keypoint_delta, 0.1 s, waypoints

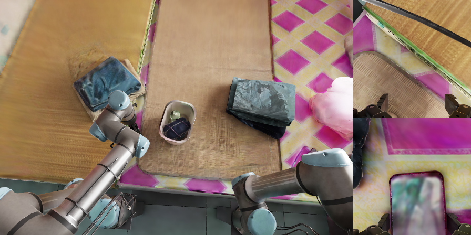R 793 1258 172, 7 100 6, -80 9 -59, 88. L -216 1074 350, 0 100 0, -54 0 84, 87. Camera 1253, 0 94 34, 100 0 0

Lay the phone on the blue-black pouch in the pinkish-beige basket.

R509503508490509491482492485 L499501499498499504504499497
